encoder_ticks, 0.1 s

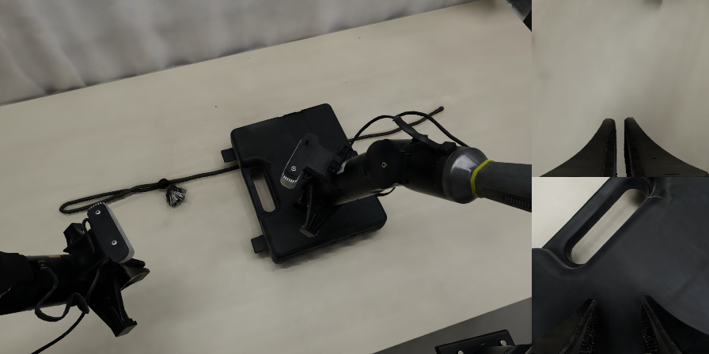R joints 21 102 -52 31 24 -52, 326 -99 74, 29 36 -89, 78 -63 0, 30. L joints -4 83 -37 -41 43 91, 247 182 115, 18 -45 -87, -91 -40 2, 6. Camera 80 27 656, 45 -10 -89, -22 -98 0
2291,3209,1457,2395,2319,1459,30,2006,2993,1622,1581,2543,3086,6

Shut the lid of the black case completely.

2297,3218,1466,2384,2321,1461,30,1895,3044,1562,1617,2521,3019,5
